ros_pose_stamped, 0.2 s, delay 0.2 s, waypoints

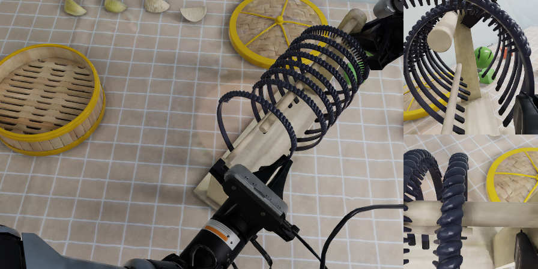R 544 -187 194, 42 67 -62, 86 -52 2, 11. L 310 -79 166, 85 -52 -6, -52 -81 -28, 3. Camera 6 0 753, 50 6 -86, 12 -99 0
right_pose: {position: {x: 0.5436, y: -0.1873, z: 0.1942}, orientation: {x: -0.781, y: -0.447, z: -0.384, w: 0.206}}
right_gripper: {position: 0.0113}
left_pose: {position: {x: 0.3101, y: -0.0792, z: 0.1661}, orientation: {x: 0.664, y: -0.295, z: 0.681, w: 0.092}}
left_gripper: {position: 0.0031}

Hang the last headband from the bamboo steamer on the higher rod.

right_pose: {position: {x: 0.5434, y: -0.1875, z: 0.1946}, orientation: {x: -0.781, y: -0.447, z: -0.385, w: 0.206}}
right_gripper: {position: 0.0063}
left_pose: {position: {x: 0.3151, y: -0.0972, z: 0.1574}, orientation: {x: 0.663, y: -0.294, z: 0.681, w: 0.105}}
left_gripper: {position: 0.0000}
